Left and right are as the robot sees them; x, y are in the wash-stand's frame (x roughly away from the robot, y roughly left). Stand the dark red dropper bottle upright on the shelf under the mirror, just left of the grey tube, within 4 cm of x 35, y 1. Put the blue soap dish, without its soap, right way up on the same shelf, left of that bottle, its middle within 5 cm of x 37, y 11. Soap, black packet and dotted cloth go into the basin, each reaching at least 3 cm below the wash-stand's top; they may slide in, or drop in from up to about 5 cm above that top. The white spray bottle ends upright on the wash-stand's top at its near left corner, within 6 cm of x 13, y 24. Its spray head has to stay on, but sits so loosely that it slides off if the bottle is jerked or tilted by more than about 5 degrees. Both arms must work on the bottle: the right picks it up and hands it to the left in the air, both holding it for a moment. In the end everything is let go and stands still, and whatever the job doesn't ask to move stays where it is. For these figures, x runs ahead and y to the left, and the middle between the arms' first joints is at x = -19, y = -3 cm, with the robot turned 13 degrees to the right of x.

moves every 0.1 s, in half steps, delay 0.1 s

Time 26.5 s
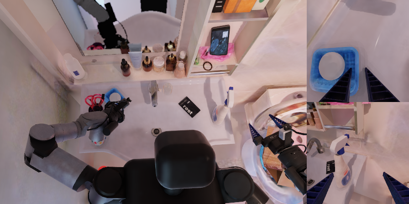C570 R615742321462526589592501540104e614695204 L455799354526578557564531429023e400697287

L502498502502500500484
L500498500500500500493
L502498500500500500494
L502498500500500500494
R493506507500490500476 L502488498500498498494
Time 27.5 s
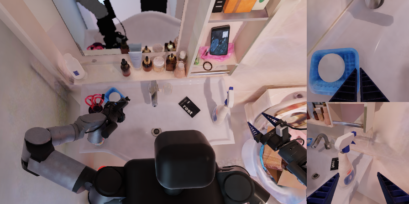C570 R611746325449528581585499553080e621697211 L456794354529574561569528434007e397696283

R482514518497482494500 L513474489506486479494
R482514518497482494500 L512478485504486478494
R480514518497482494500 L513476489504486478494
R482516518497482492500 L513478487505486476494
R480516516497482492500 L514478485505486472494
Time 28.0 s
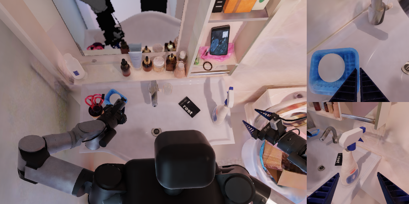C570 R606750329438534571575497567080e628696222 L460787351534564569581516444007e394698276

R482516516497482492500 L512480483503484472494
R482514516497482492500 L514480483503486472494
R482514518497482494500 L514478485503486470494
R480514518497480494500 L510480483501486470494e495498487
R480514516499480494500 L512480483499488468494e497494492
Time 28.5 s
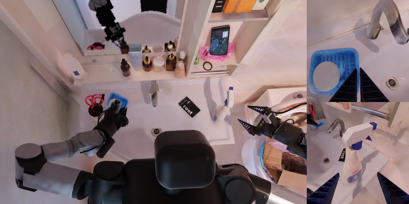C570 R601754332430541559562495578080e633694234 L464781348540552576590495456007e391700270

R480514516500478498500 L512482481497488468494
R480514516500474502500 L510484481497488468494
R486510515501474508500 L510484483497490470494
R491506513503476512500 L507486487497490472494
R495506508504478519500 L507484487497490470494e500496502
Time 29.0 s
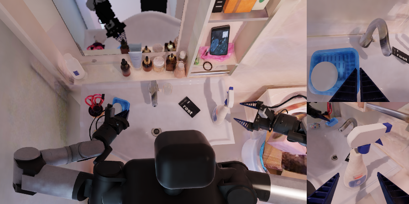C570 R596757335418538542544496590080e636695250 L467777343546540579588467466007e390701267

R497500506503476525500 L510484483496490465494e502498504
R501500506502486516500 L510490481492492465494
R499498510503496506500 L508492483492490465494
L504494482492490465494
L506494483492490463494
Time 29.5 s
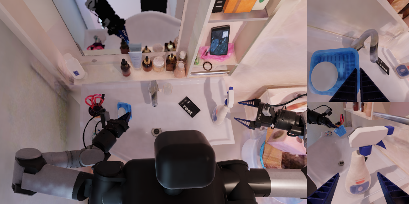C570 R596758336409527532533499594080e636704260 L470772339550529581575438476007e390702266

L504500484490492465494e504512515
L506502483490492465494e506514519
L504502484490492465494
L506506485490492463494
L503508486490492465494
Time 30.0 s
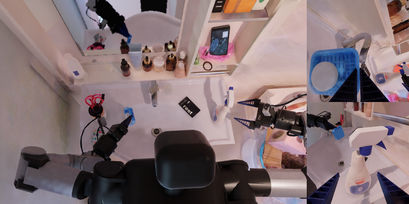C570 R595758336409526532532499595080e636705260 L472771335552518583550415487007e391706269

L504510484490494467494e511522525
L499506492494496481494e511508529
L501506494496498485494
L503504492494496479494
L503510488492496477494
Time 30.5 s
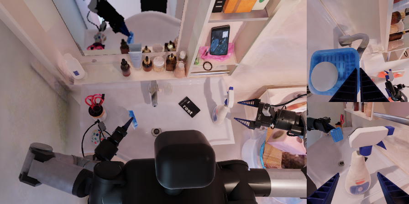C570 R595758336409526532532499595080e636704260 L473772332552511584529404495007e393712273

L501510490492498479494e515518528
Re499492508 L501508494494498481494e518514534
Re499490508 L502506496498498484494
L501506494498498486494
L499508494495498487494
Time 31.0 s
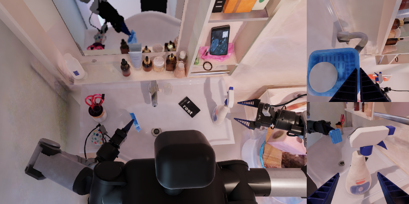C570 R595758336409526531532499595080e636703261 L474774330552506585510401501007e396717278

L498506496495498487494e517510530
L500506496497498488494e522510539
L502504496497500492494
L500506496497500492494
L500504496497498490495
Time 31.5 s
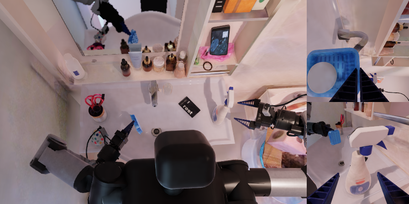C570 R595758336409526532532499595080e636703261 L474775329552504585500400504006e400720282

L500506496497498488495e521514526
L500504498497498488495e525514531
L502506496497500490495
L500506496497500490495
L498506496499500492495
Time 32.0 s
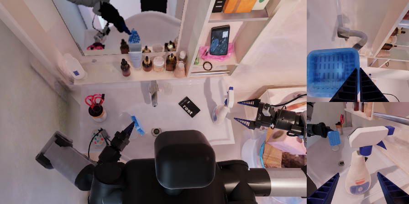C570 R595758336409526532532499595080e636703261 L475776327551500586489401507006e403723286

hold
Le507500509
Le507498509
hold
hold
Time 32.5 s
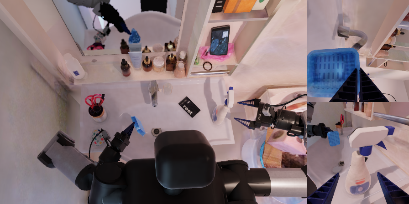C570 R595758336409526532532499595080e636703261 L475777327551499586486401508006e404724287

hold
hold
hold
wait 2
L506494519499496512495
L512488538497492524495
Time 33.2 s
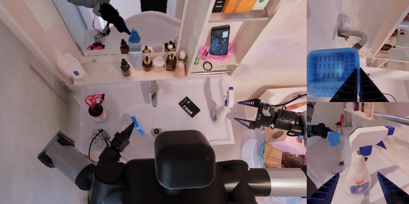C570 R595758336409526532532499595080e636703261 L475777328550501586488401508006e404723287

L521476551497490530495
L522474555496488534495
L524472555496490534495
L524474553494492534495
L520474553492492533495
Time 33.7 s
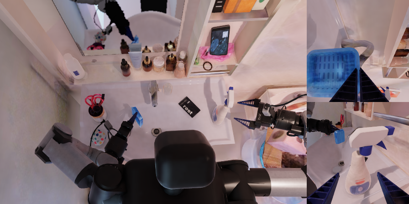C570 R595758336409526532532499595080e636703261 L478774341538519591519403513006e406713293

L521472551490494533495
L523472545490496533495
L524470543490496533495
L518468538488496535495
L516462538488498535495
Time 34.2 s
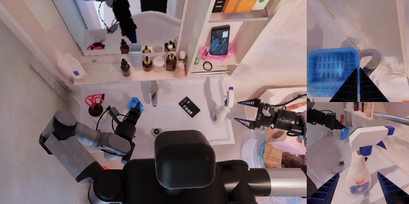C570 R595758336409526532532499595080e636703261 L480771353521540589548416526006e413700302

L513456530486500533495
L510452523484500533495
L502442514484500533495
L497432508486500533495e522424486
L488422499487502531495e509424471
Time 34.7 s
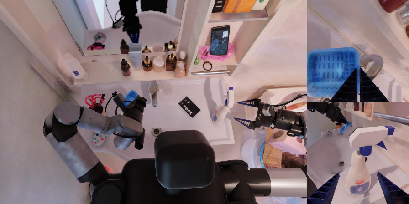C570 R595758336409526532532499595080e636703261 L479762357503559581571442540006e423679304

L483416494485504531495
L472412495485508531495
L466410494485510531495
L461424506485512527495
L462434518485518525495
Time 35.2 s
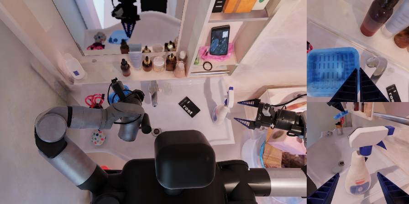C570 R595758336409526532532499595080e636703261 L471743354487570570587474542006e422663294

L454452531485522523495
L455462543488524521495
L454482553488524521495
L456492558488526519495
L458504554488522515495
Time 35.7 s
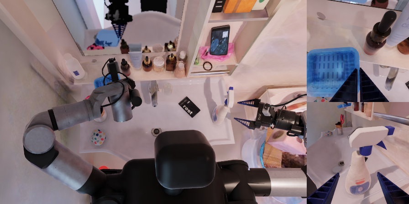C570 R595758336409526532532499595080e636703261 L460734364487576564598499522006e416661287

L465508548491518511495
L481508528495512508495
L485508523497508506495
L487512523495512506495
L488510517496506504495
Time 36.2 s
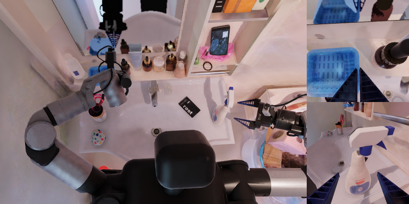C570 R595758336409526532532499595080e636703261 L454735373489579561599509507006e416663289

L491512513498504502495
L493514513498506504495
L493510509
L497508508500504502495
L497510508
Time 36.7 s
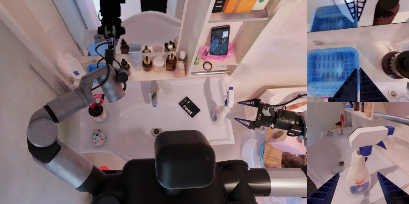C570 R595758336409526532532499595080e636703261 L452737376489580560599512503006e416665291

L496510504
L498508504500502502495
L500510504
L498512504498502502495
L498512502
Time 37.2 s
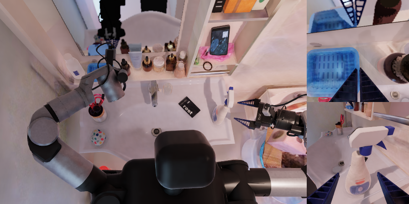C570 R595758336409526532532499595080e636703261 L451740377489580560599513501006e416666291

L500512502
L500508500
L500504500e494508499
hold
hold
